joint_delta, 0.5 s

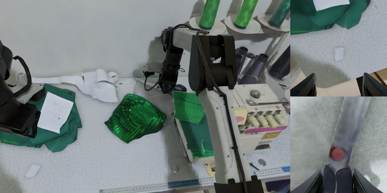R joints 1 157 132 -64 0 -69, 513 -211 39, 1 0 -100, 94 -34 1, 35. L joints 5 87 53 -51 2 27, 263 237 163, 9 -4 -100, -37 -93 0, 54. Camera -81 28 656, 66 -18 -73, -15 -98 10

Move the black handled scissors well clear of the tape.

R501522496516502500486 L500500500500500500501
